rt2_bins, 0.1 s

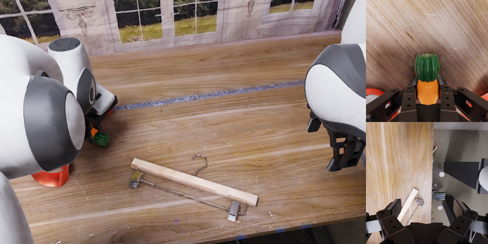R 320 -253 305, -3 0 -100, -100 0 3, 85. L 656 218 27, 0 0 -100, -79 62 0, 28. Camera -16 77 860, 62 -12 -78, -18 -98 0

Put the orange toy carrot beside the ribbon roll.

0 128 128 128 128 128 128 0 128 128 128 128 128 128 255
